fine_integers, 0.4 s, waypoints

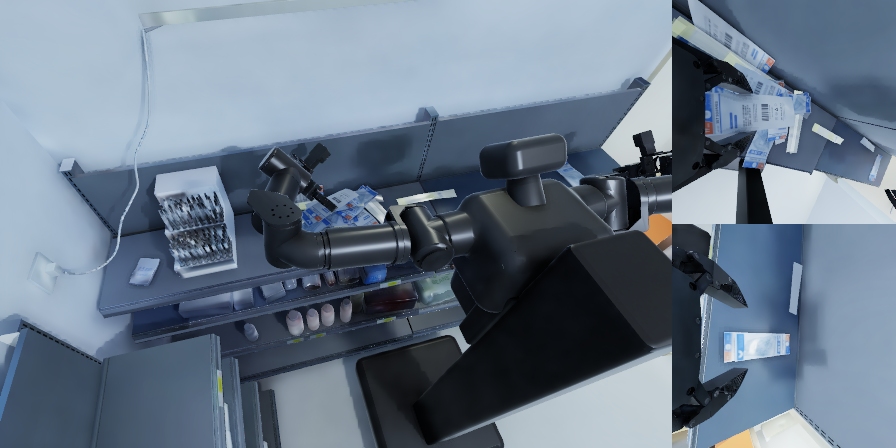R 307 -682 98, 63 3 -78, 6 -100 2, 103. L 389 356 124, 9 -50 -86, -90 -41 15, 75. Camera -367 512 1027, 59 -14 -80, -23 -97 0
30721,-68155,9832,-29542,-1028,-10521,10300,38920,35634,12433,23003,-14096,4908,7543

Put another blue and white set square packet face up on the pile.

30281,-67812,10418,-29516,-1010,-10542,10256,38893,35408,14145,22982,-14209,5296,6157
